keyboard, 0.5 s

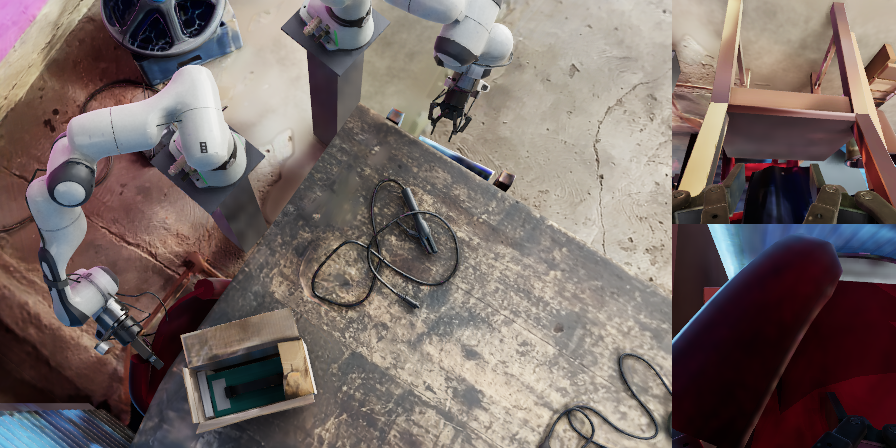R -484 2129 100, 71 19 -68, -14 98 12, 88. L 344 2301 849, -31 62 -72, 92 0 -39, 57. Camera 2015, 0 97 23, 100 0 0

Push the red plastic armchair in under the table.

R> a2 s26 L> x1
